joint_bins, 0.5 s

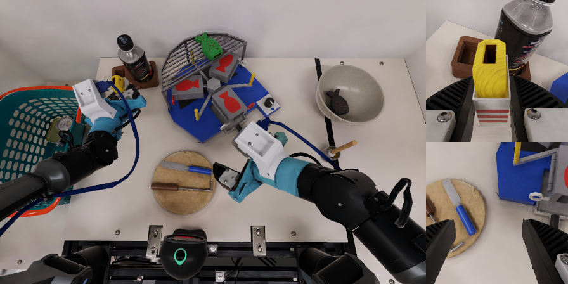R joints 28 70 -42 35 31 -44, 254 -63 138, 39 55 -74, 77 -64 -6, 68. L joints -18 99 -40 -39 -32 7, 448 231 90, 89 8 -45, 22 -94 26, 30. Camera 145 -25 588, 30 0 -95, 1 -100 0

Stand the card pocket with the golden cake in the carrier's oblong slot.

131 110 128 70 129 204 255 128 128 128 128 128 128 66
